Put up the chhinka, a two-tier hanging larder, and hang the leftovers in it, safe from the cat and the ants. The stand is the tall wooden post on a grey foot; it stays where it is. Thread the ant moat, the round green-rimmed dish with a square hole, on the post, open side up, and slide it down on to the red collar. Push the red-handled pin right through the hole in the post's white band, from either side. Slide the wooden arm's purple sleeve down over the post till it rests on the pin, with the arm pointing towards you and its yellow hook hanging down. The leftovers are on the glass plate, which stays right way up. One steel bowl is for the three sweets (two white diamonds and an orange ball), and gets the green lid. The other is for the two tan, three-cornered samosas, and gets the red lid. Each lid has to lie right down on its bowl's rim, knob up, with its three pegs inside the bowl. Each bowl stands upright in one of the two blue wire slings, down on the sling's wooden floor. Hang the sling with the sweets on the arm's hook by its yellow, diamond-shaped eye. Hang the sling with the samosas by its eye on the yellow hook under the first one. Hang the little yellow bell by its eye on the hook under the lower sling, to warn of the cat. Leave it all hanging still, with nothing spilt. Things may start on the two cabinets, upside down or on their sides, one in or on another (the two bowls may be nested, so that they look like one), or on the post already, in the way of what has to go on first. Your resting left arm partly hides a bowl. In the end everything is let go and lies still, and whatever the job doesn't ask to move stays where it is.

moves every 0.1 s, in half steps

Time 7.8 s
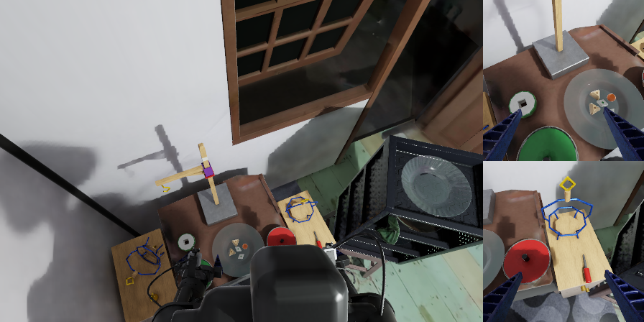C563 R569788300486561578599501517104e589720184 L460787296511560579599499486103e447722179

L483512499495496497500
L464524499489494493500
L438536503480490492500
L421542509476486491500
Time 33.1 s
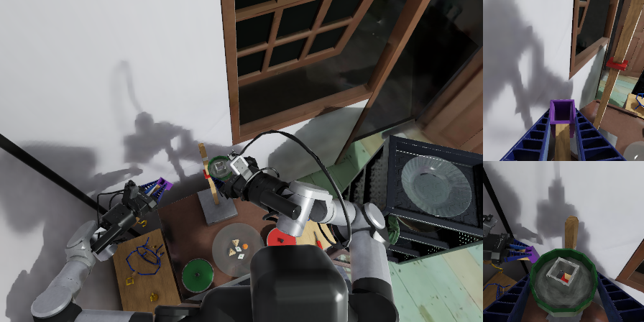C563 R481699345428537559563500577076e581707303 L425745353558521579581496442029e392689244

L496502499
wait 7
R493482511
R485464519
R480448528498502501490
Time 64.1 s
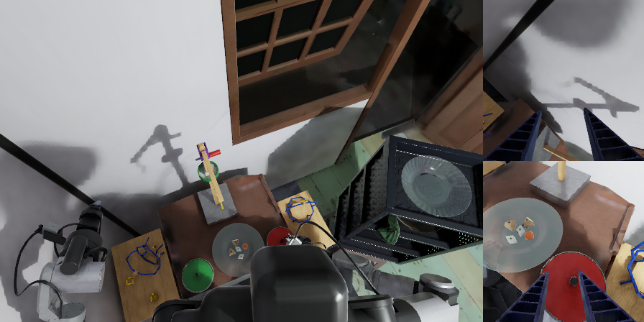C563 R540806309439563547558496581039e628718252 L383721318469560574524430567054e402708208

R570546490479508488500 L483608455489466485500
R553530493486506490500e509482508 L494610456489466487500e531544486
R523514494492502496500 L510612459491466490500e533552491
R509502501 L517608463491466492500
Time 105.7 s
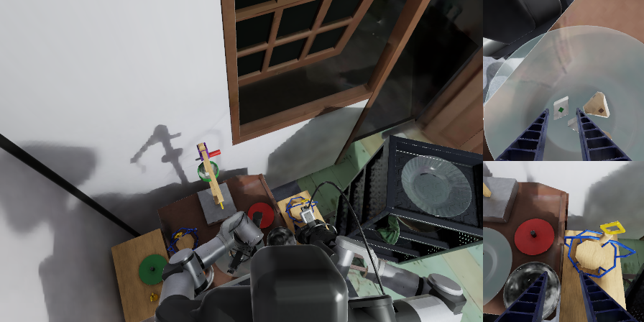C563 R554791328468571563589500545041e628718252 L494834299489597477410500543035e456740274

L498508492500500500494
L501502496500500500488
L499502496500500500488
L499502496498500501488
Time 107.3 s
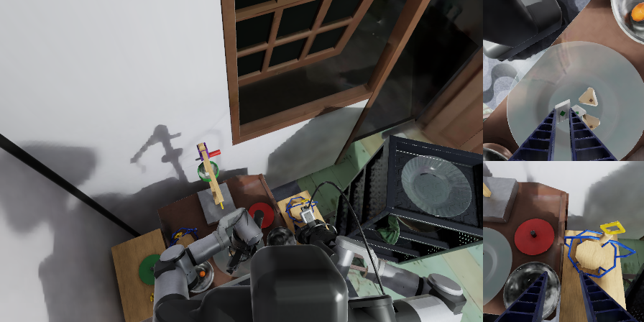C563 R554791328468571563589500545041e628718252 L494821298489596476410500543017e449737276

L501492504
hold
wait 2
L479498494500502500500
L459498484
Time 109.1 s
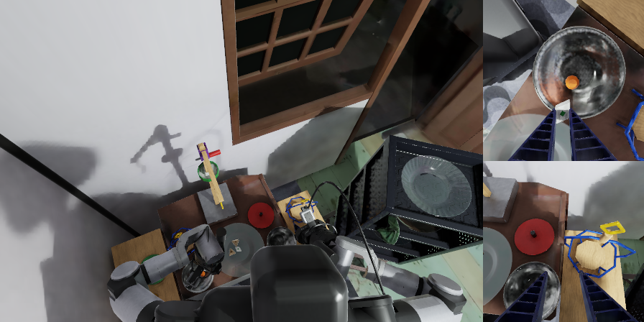C563 R554791328468571563589500545041e628718252 L458819283485597478415499553017e416728262

L464500480
L464500480499504498500
L450500476499506498500
L445500474498504501500
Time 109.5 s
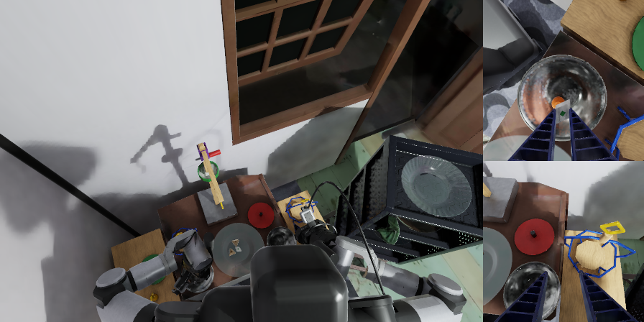C563 R554791328468571563589500545041e628718252 L448819279485596478417500556017e409724257

L474520485
L489540491
L493530492
L498528492
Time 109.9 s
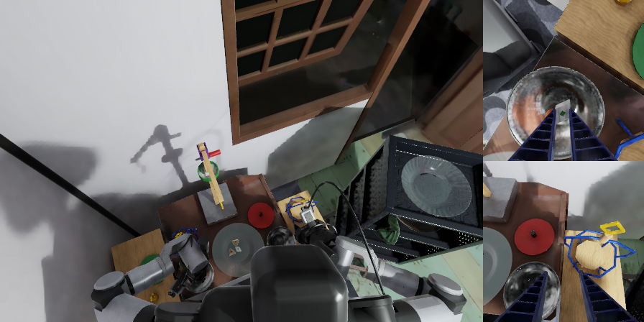C563 R554791328468571563589500545041e628718252 L445824278485597479417500556017e409724255

L501532497
L500532494
L501522496
L501518496
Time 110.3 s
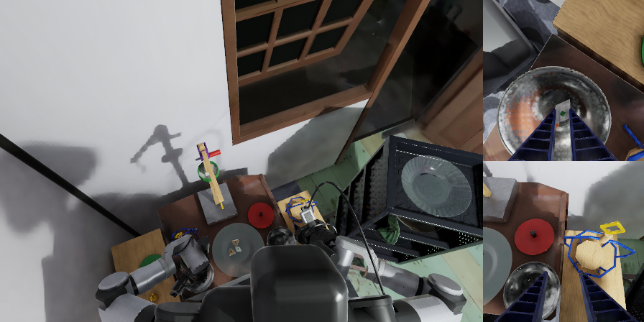C563 R554791328468571563589500545041e628718252 L445829278485597479417500556017e411727255

L501518497
L501516496
L501514496e507512489
L501514496e507512489
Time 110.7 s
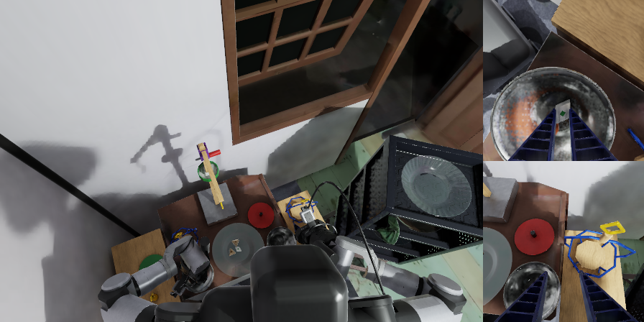C563 R554791328468571563589500545041e628718252 L445832278485596478418500557017e412728254

L501514497
L502512499
L501506497
hold
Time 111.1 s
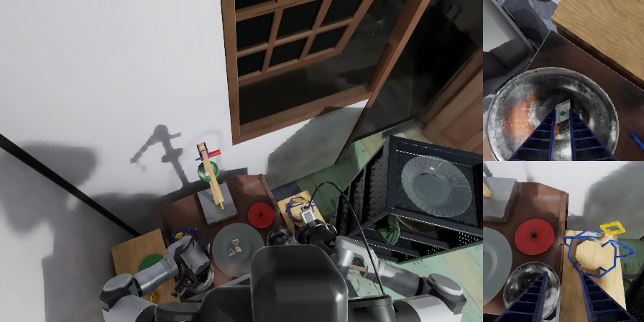C563 R554791328468571563589500545041e628718252 L445834278485596478417500556017e413729254

hold
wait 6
R482510485501494502500 L500500500500502500515
R464522472499490504500 L500500500500502500515
R439540455494486506500 L501476502500500500510
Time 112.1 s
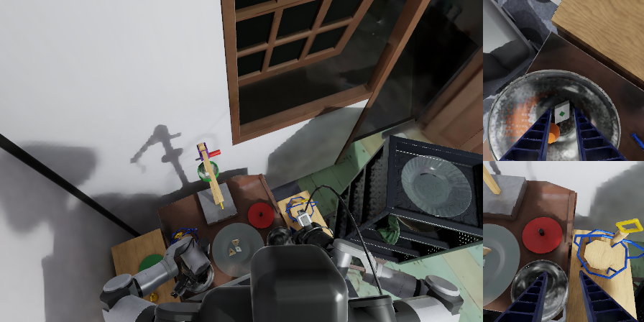C563 R549794324463570561587502550041e626721251 L445833277485596478418500557031e412729254

R425548449492482507500 L501452502
R412550451487480506500 L499430504503504501500
R411552458484478503500 L502418506503506501500
R403548475478478497500 L502436506504524507500
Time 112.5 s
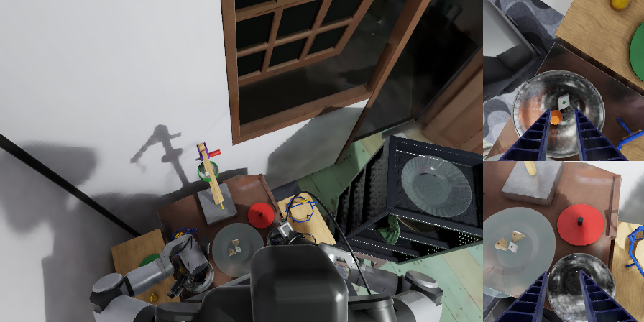C563 R530805314453575546578511561041e618729257 L445820277482596479421498561031e408724254

R403548485472480492500 L497456505506542513500e501496508
R397542500479484486505e398542579 L499476496502548512500e508506510
R401544507483488480505e379542567 L501486497502546512500
R400540497494494481500 L498496501502546514500
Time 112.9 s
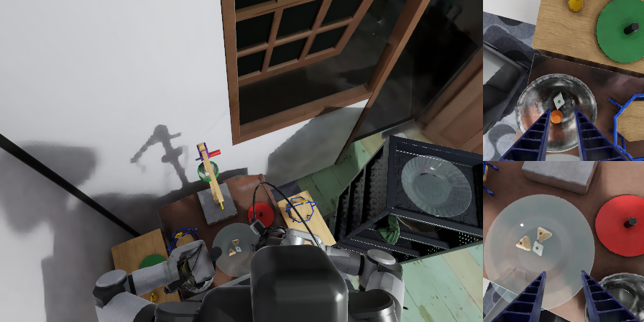C563 R508814313457585530573513567046e597737271 L443815277467594490445490583031e409724256

R410538494508500479500 L499502503501546515500
R430532479512502484500 L494508506500546513500
R451524480513502489500 L490512509500548513500
R481518487506500494500 L483512514500548513500
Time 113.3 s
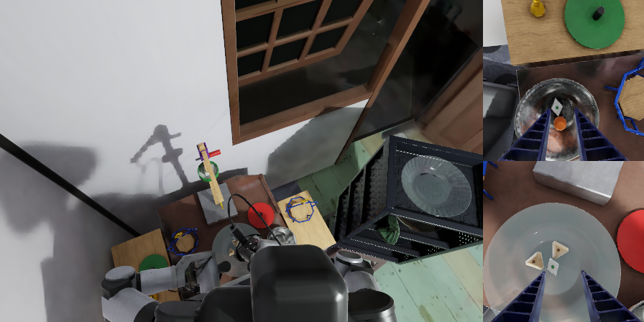C563 R495819310466586537574500567046e579743271 L442817278457590504479486597031e411725259

R495508491 L478510518500546513500
R507504502 L469498523501546510500
R505502503 L465488522501546510500
L463476522501546510500
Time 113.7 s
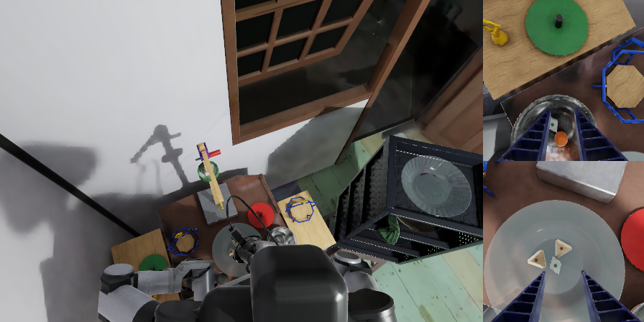C563 R495820310466587537574500567046e578743271 L435816283454587520514485598031e409721260

L463470521499548509500
L457458522499548509500
L457452522501546510500
L456444521501546510500
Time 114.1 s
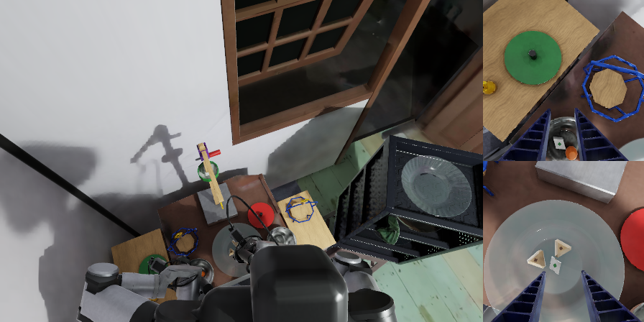C563 R495820310467587537574500567046e578743271 L426808287458584535548488587031e401708258

Re502492512 L457440518501546508500
Re502492514 L454434519501546508500
L453430517501546508500
L454426519501546508500
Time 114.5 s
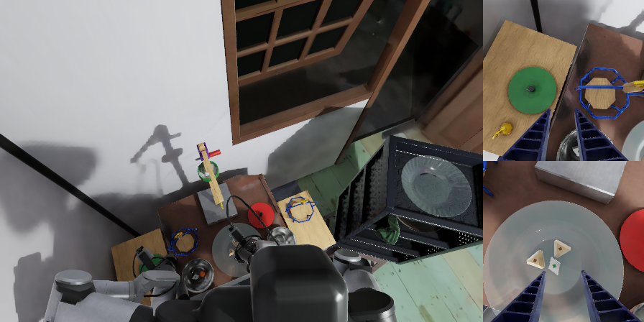C563 R495820310467587537574500568046e578742272 L417794291468581549576491564031e394687251

L453424517501546508500
L451420518501546508500
L451418516501546508500
L453418517502544508500
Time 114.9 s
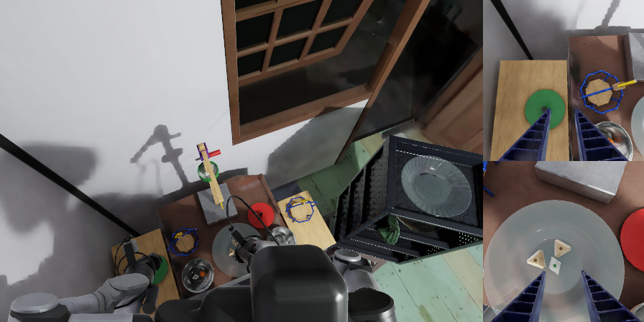C563 R495820310467587537574500567046e578742273 L408778294483580557594495534031e395662237

L449418519503542510500
Re502492512 L459436515503532510500
Re500492513 L466454513502522508500e524456477
L484476509501510502500e513478494
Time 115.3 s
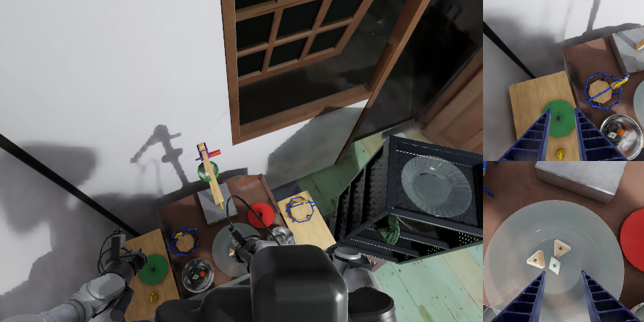C563 R495820310467587537574500567046e578741274 L401766296492579561599499513031e400649229

L488492502
hold
L499498503
L499498503
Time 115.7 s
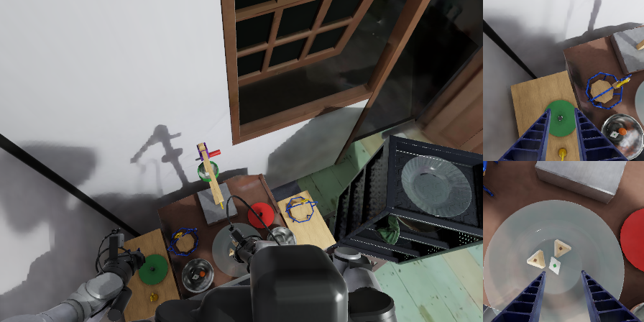C563 R495820310467587537574500567046e578741274 L400766296492579561599500513031e401648228

hold
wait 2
R492516507
R486532515
R481542519500502500500
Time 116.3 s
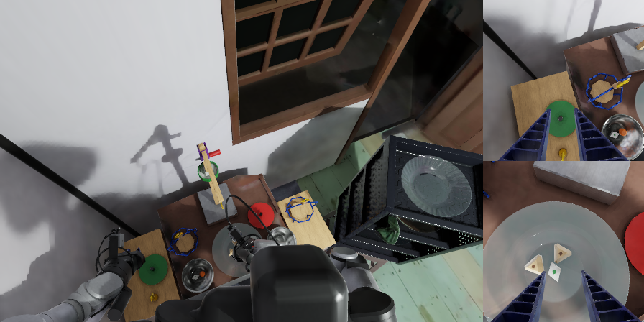C563 R493824312466587537574500567046e575741274 L400766297492579561599500513031e401648228

R481546521
R483540518
R488536514
R489530512
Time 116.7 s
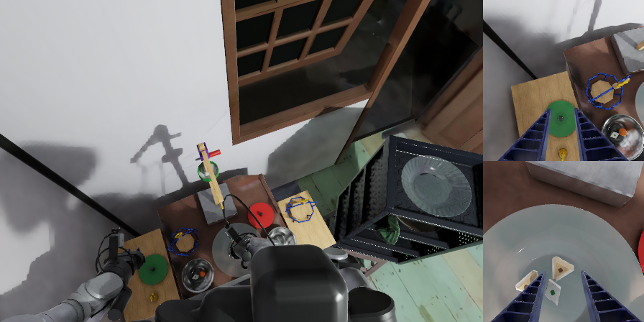C563 R490832316467586538575500567046e569742274 L400766297492579561599500513031e401648228

R491526511
R494514506500500500494
R498504501500500500494
R497500499500500500488e499496509
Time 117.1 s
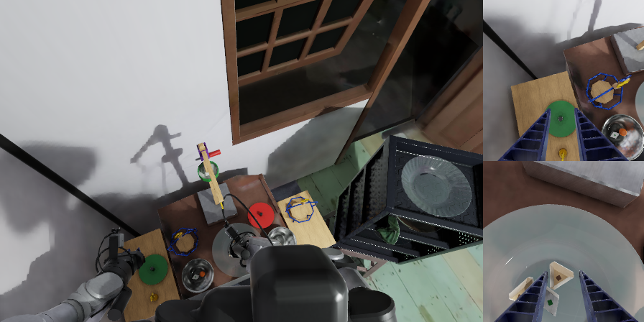C563 R489835317467587537575500566039e566742274 L400766297492579561599500513031e401648228

R497500497500500500488e499496509
R498498501500498500488
R500500500500500500488
R500500500500502500488
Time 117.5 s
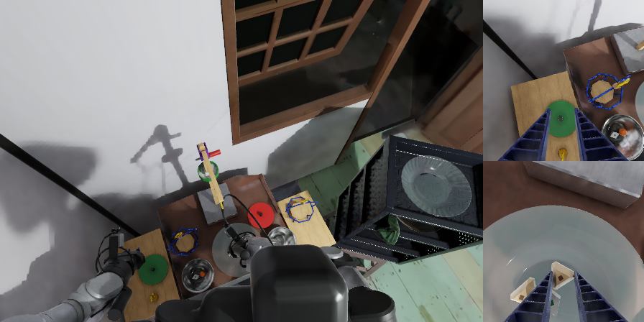C563 R489835317467586538575500566028e566741275 L400766297492579561599500513031e401648228

R499500498500500500488
R499500498500500500494
R500500500500500500494
R500482500500500500494
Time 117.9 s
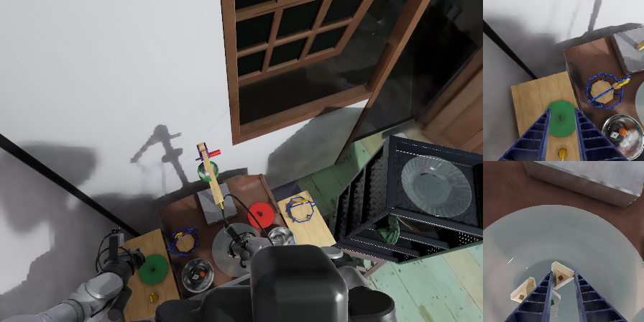C563 R489834316467587537575500566028e566741275 L400766297492579561599500513031e401648228

R500464500500500500504
R497446503
R497434503
R497442503
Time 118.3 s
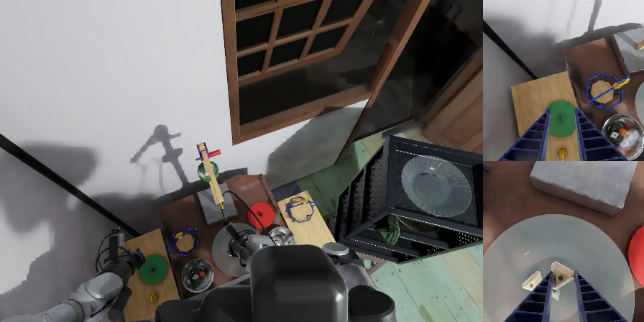C563 R489824316467587537575500566028e570739278 L400766297492579561599500513031e401648228

R496456501
R499478503
R499492503
hold
